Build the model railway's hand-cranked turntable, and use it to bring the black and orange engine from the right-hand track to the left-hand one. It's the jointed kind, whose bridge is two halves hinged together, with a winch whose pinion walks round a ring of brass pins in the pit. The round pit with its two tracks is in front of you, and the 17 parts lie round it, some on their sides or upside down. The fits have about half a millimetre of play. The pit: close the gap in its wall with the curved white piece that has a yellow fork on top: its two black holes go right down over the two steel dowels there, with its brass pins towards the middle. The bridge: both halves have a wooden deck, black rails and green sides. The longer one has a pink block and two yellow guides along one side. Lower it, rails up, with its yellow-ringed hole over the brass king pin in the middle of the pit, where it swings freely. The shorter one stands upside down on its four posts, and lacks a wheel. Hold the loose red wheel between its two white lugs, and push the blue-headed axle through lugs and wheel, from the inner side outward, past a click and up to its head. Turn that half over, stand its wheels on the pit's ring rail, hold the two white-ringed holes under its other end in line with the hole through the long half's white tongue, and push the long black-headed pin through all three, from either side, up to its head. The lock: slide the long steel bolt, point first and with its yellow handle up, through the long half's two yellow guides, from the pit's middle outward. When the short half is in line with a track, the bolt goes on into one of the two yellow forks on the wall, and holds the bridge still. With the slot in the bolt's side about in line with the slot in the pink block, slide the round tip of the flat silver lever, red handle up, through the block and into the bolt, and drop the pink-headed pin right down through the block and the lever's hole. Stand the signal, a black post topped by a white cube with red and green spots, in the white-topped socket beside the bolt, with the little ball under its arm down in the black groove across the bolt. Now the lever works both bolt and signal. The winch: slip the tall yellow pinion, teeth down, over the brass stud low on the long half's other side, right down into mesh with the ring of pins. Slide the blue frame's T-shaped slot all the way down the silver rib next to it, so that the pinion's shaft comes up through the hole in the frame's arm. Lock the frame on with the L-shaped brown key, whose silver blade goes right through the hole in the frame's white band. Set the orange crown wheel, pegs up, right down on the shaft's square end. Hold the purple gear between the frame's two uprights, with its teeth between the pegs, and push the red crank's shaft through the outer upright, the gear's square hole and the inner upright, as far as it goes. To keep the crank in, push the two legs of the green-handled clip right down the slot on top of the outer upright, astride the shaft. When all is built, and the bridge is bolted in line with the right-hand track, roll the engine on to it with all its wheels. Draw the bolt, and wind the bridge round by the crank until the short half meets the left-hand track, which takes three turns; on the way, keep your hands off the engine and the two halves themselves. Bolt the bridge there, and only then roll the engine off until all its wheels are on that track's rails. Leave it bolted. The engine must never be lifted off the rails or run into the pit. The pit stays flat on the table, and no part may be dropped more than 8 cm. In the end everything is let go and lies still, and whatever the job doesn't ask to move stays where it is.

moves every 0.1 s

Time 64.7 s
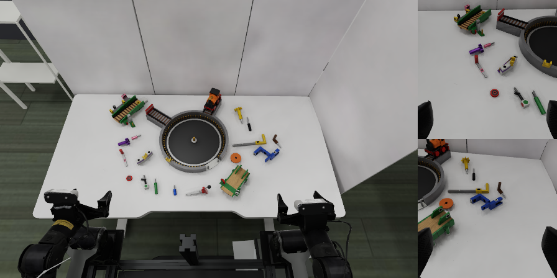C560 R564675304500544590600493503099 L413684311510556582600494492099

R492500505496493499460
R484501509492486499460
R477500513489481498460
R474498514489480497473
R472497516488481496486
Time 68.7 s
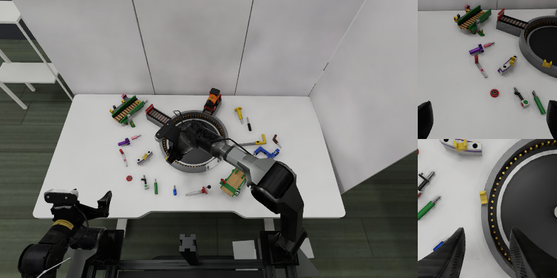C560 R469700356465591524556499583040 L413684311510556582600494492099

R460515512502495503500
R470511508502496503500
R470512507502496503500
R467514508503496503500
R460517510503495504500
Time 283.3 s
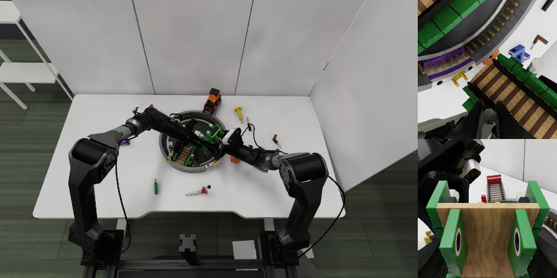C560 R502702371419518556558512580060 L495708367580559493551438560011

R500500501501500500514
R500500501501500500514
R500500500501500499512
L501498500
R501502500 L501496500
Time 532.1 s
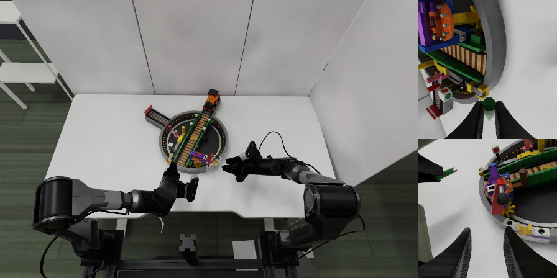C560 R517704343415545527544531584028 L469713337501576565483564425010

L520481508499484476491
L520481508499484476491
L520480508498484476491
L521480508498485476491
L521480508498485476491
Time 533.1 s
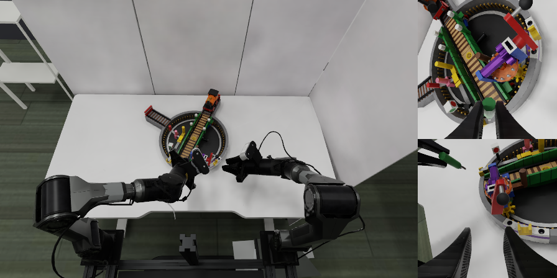C560 R517704343415545527544531584028 L483701344516574565550551430010

L520485509496485478491
L521485509496485477491
L521485509496485477491
L521485509495485477491
L521485509495485477491
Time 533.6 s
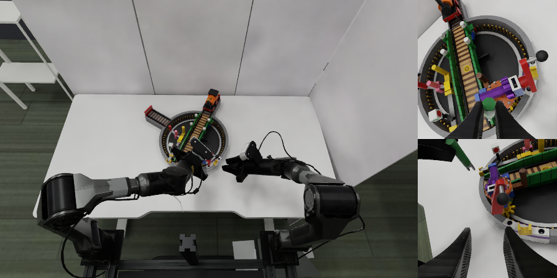C560 R517704343415545527544531584028 L490697348522572566575531442010

L520485509495485478491
L520486509495486478491
L515489506496490484491
L514493506496491485491
L514496505496492486491
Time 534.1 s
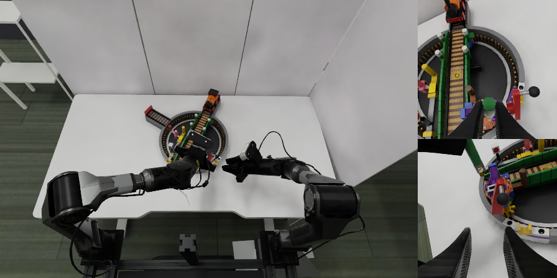C560 R517704343415545527544531584028 L495694351526570566588510455010

L514496505497492487491
L510498503498495491491
L507500502499498494491
L506502502500500496491
L505503501
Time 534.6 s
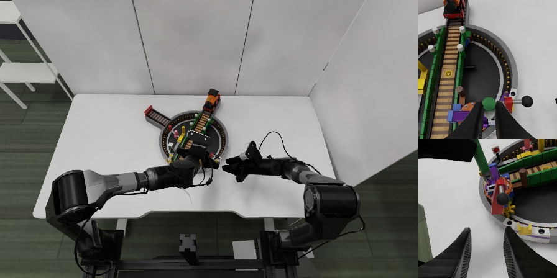C560 R517704343415545527544531584028 L497696352528570566592501460010

L503503501
L503501501
L503498501
L503497501
L503497501
L503497501
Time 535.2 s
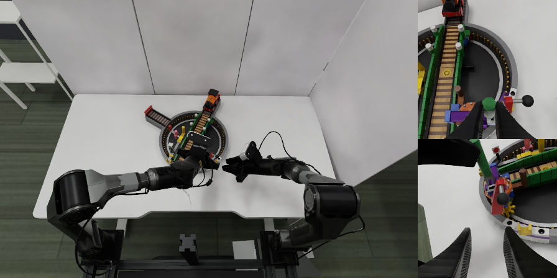C560 R517704343415545527544531584029 L498697352528570566592501460010

L502497500
L502497500
L501498500
L501498500
L501498500
L501498500
L501498500
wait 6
L500501499
L500503499
L500503499
L500503499
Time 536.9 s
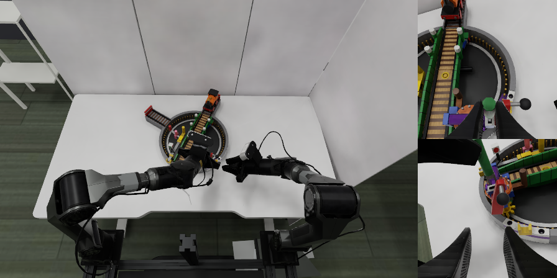C560 R517704343415545527544531584029 L498696352529569566592500460010

L500504498
L500504498
L500505498
L499504499
L499504499
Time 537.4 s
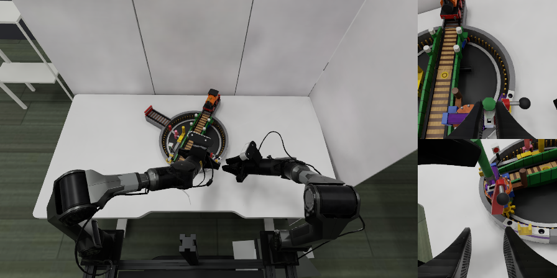C560 R517704343415545527544531584029 L498697352529569566591500460010

L500504500
L500504500
L500503500
L500503500
L499504500
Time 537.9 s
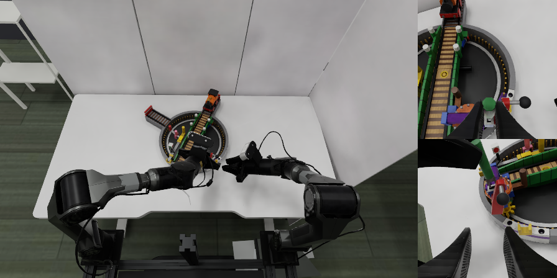C560 R517704343415545527544531584029 L499697352529569566591500459010

L499505500
L499505500
L500503501
L500502501
hold
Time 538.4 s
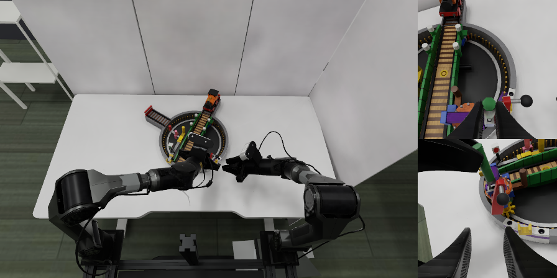C560 R517704343415545527544531584029 L498699352529569566591500459010

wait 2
L500503500
L500504501
L500506500
L500506500
L499506500
L500506501
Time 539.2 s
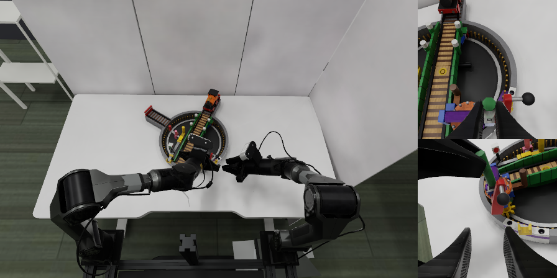C560 R517704343415545527544531584029 L498701352529569566591500459010

L500506501
L500506500
L499504500
L499502500
hold
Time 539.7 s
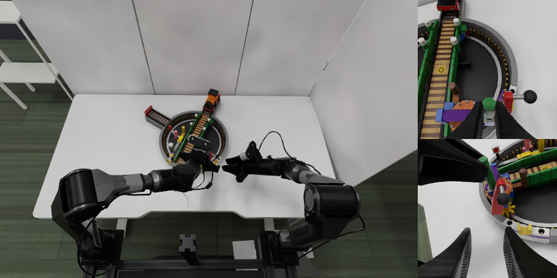C560 R517704343415545527544531584029 L498702352529569566591500459010

hold
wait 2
L500501500500499500514
L500501500500499500514
L500501500500499500511
hold
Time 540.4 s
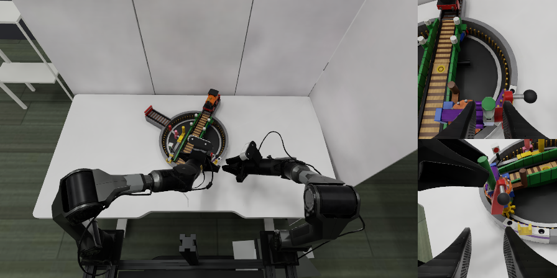C560 R517704343415545527544531584029 L498703352529569566592500460023

hold
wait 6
R500495510506503498500 L498490495
R501490520513506496500 L496480491
R503487532519509493500 L487469494499500503500
R504485540522511492500 L480461499498499504500
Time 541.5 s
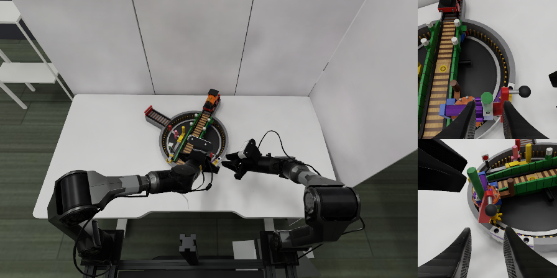C560 R517702349419545537549519585029 L497698350529570565591501459023

R505486540520512491500 L473472514495499508506
R506488537517511491500 L469487525493499511506
R507489533515511492500 L467499533491499513500
R507489532514510491500 L468505533490501512500
R507489532513510491500 L470509532489503511500
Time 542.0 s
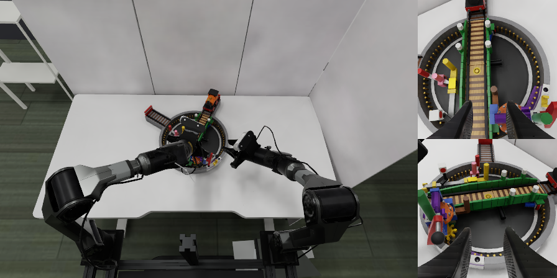C560 R519699362430544556560495580029 L486694361517579559591511459028

R508489533512511490500 L471512532488505510500
R507493523508508493500 L481508521491504506500
R507495523507509493500 L481509520491505505500
R507496526506509492500 L480510523490506503500
R508495531507511489500 L476512529488507504500
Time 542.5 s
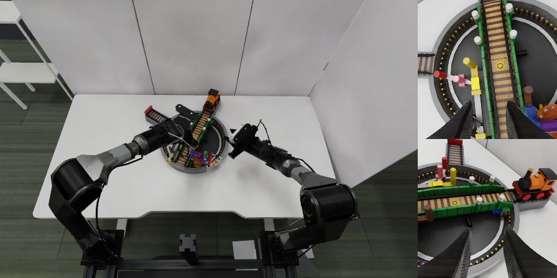C560 R520696372442544569567478571029 L476699372512588546586514451028

R507496523505508492500 L482509521491505502500
R508497523503509491500 L482510520492507500500
R508498526502510490500 L481511523492509499500
R509497531502511488500 L478513529491511498500
R507499522501509492500 L484509521493507498500
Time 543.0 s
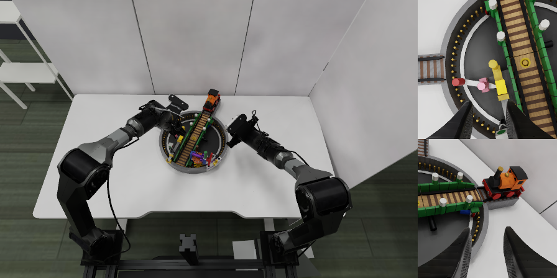C560 R523694383457547577571465561029 L467704382515593534580509441028

R507500524498509491500 L485511520494508497500
R506501529495510490500 L484513522494509495500
R505501531494511489500 L483514523495510495500
R506501529493510491500 L484516520496508495500
R501503522491506494500 L492509512497505496500
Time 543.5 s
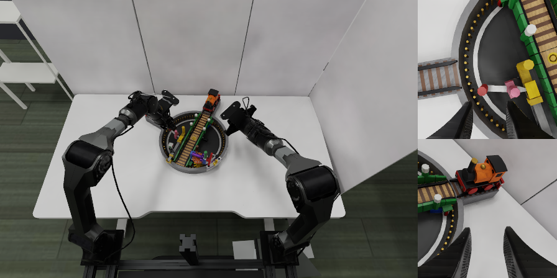C560 R524695394474556579573458554029 L460711390521595525574501433028

R496504526486504495500 L497510510498505496500
R494505522486502496500 L498507508499504497500
R485504524483497500500 L499510507499502497500
R480503526481493504500 L501512506
R484502518485493504500 L502508505
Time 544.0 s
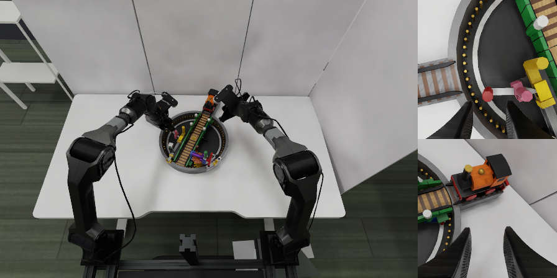C560 R519696407473570566572469562029 L459716392523595521571498430028

R484502514487490507500 L503502505502500498500
R482502514488487510500 L502498504
R478501516489483513500 L502498503
R476500514491481514500 L502498502
R477500511494479514500 L502498502
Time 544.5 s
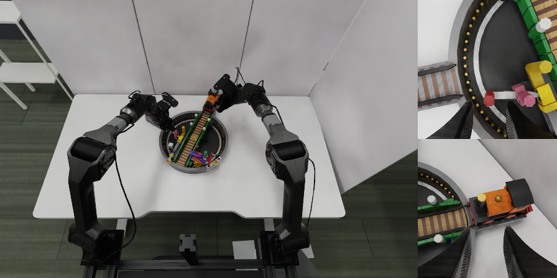C560 R512697415452573549561488578029 L459717393524595522571498430028

R478499509496479514500 L501498502
R485498504498485511500
R488500501499487509500
R489501501500488509500
R489501502501489508500
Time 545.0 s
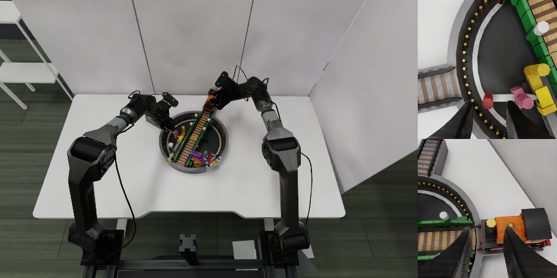C560 R506700419434565536546497589029 L460717393525594522571498430028

R492500500500492506500
R494500499500495504500
R495500499500497502500
R496502499
R495503499
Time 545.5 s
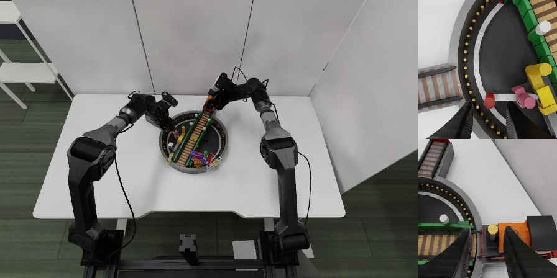C560 R505702420430563533542498591029 L460717393525594522571498430028

R495502499
R496500499
R497496500
R497494500
R498494500
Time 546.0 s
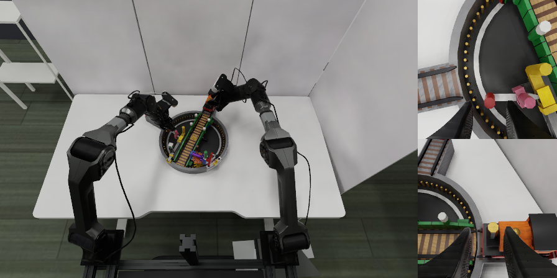C560 R504704420430563533542499591029 L459717393525594522571498430028

R498495499
R498495499
R498496499
R499497499
R499497500
R500498500
R500498500
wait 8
L501506501
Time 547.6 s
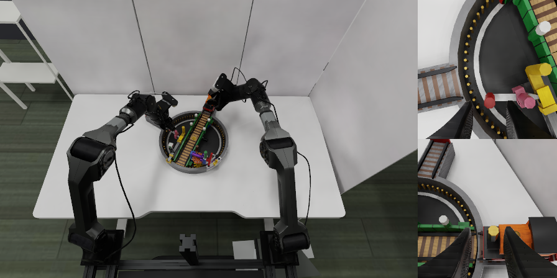C560 R504703420429563533541499591029 L460717393525594522571498430028

L501511502500500499500
L502514502
L501513501
L500514501
L500515501
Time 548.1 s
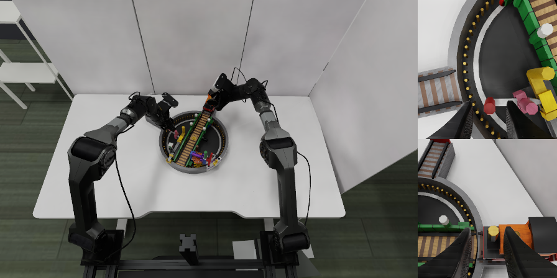C560 R504703420429563533541499591029 L460718394526594524571498430028

L501517501
L501517501498500499500
L501516500
L500514500
L499511500
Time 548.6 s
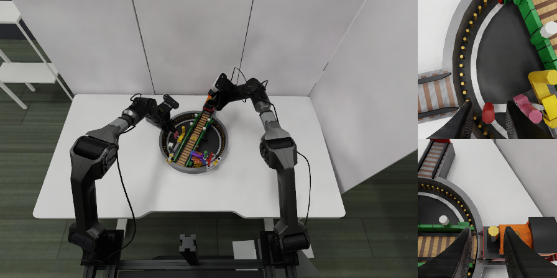C560 R504703420429563533541499591029 L461722394527593523571497430028

L499509500
L499508500
L499508499
L499508500
L499506500
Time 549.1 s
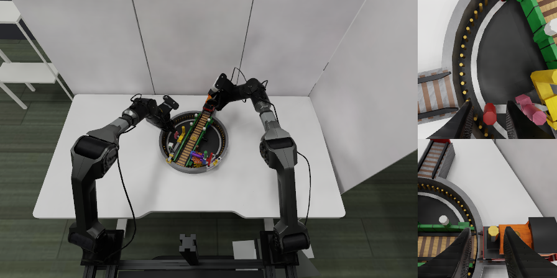C560 R504703420429563533541499591029 L461723394527594522571496430028

L500504500
hold
hold
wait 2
L500499500501500500495
L500499500500500500495
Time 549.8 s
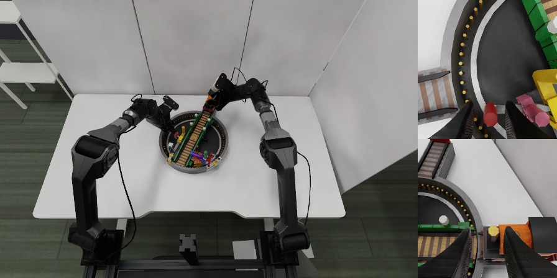C560 R504703420429563533541499591029 L461724394527594522571496430025

L500500500500500500492
L500500499500500500492
L500499499500500500492
L500500499500500500492
L500500499500500500494
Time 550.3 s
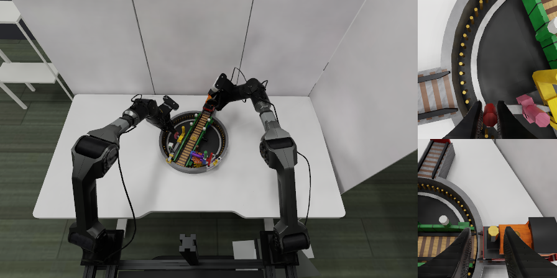C560 R504703420429563533541499591029 L461724394527594522571496430012

L500499499500500500495
L500499500500500500495
L500500500500500500495
L500499500500500500495
L500500500500500500506
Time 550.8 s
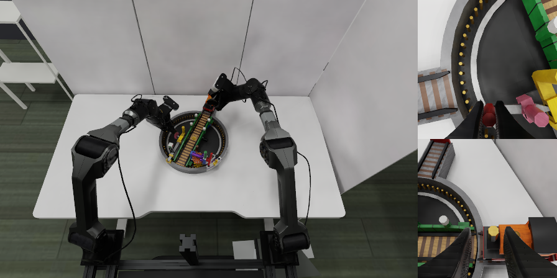C560 R504703420429563533541499591029 L461724394527594522571496430010

hold
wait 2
R498505502
R496509504
R495512505
R496515504
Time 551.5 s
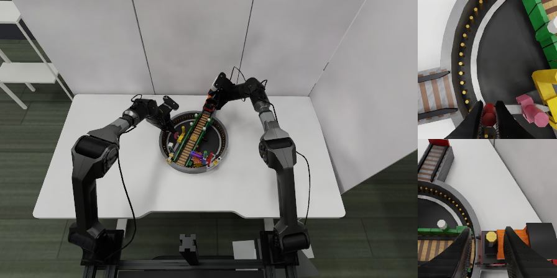C560 R503702421429562534541497591029 L461724394527594522571496430010

R496517503
R497517504498500500500
R497516504
R497517504
R498515502
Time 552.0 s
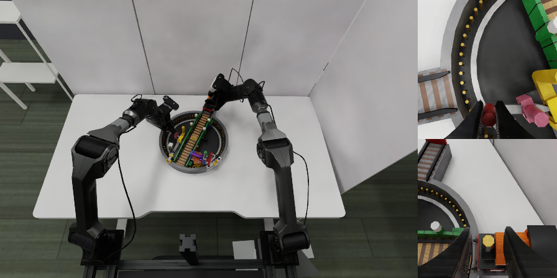C560 R502705423428561534541497591029 L461724394527594522571496430010

R498514501
R498513501
R499512501
R499512501
R500511500
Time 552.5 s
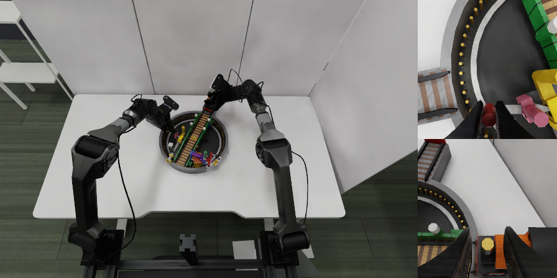C560 R501706423428561534541498591029 L461724394527594522571496430010

R501511500
R501511499
R501510499
R501509500
R501508500
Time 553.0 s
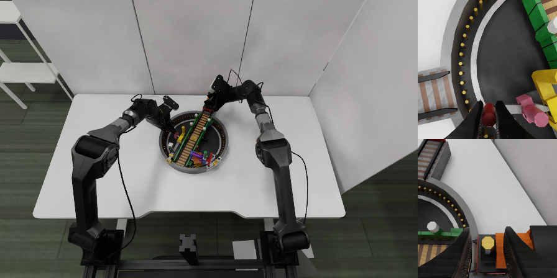C560 R501708423429562533541498591029 L461724394527594522571496430010

R500506500
R500500500
R500497500
R500498500
R500498500
R500498500
R500498500
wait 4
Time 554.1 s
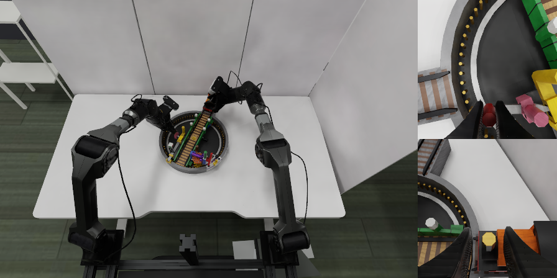C560 R501710423429563532541499591029 L461724394527594522571496430010

R499498500500499500495
R499498499500499500495
R498498496500499500490
R498501494500500500493
R497501491
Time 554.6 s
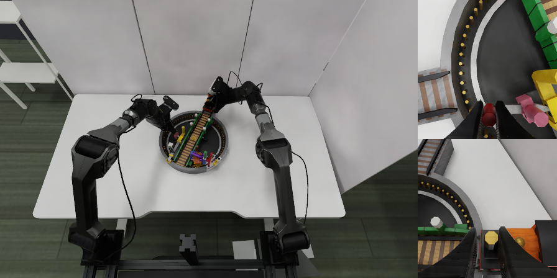C560 R501709421429563531540500591018 L461724394527594522571496430010

R495499492
R494498492
R494499490
R493499489
R492499487
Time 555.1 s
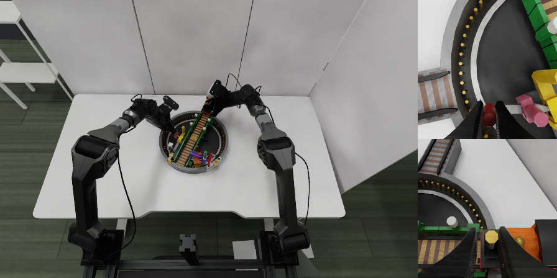C560 R499709416429563532540500591018 L461724394527594522571496430010

R492499487
R492500487
R492500486
R492500485
R492499485
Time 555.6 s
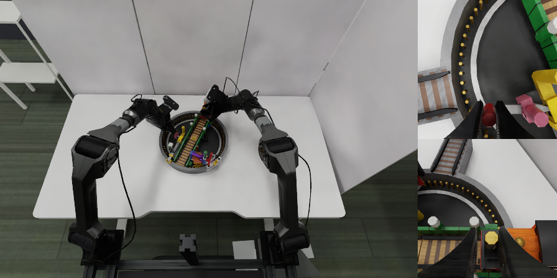C560 R496709410429563532540500591018 L461724394527594522571496430010

R492500485
R492500486
R492500487
R495500492
R495500492
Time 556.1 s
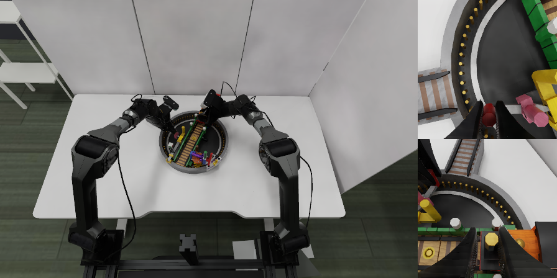C560 R493709404429563532540499592018 L461724394527594522571496430010

R496500493
R497500494
R497500494
R496500493
R497500495
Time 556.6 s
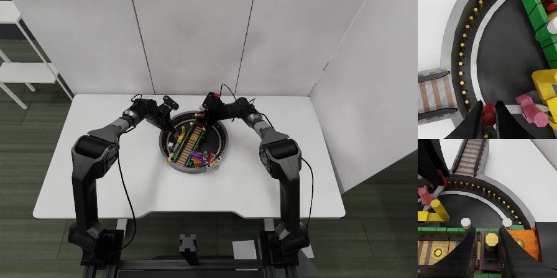C560 R492709401429563532540499591018 L461724394527594522571496430010

R496500495
R497500495
R497500496
R498500498
hold
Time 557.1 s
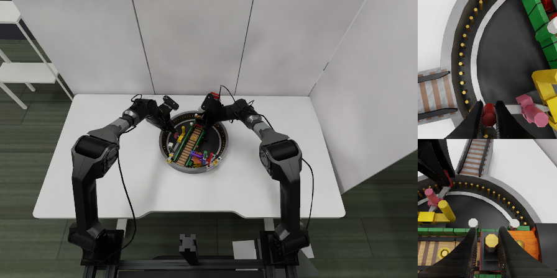C560 R491709400429562532540499591018 L461724394527594522571496430010

hold
hold
hold
R506491498500500500514
R512482495500500500514
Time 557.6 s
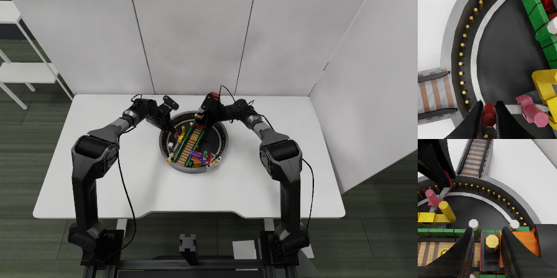C560 R491707399429562533540498591027 L461724394527594522571496430010

R517472491497503501507
R521468488493506502500
R518476486487510504500
R514486485484513505500
R510495485481515506500
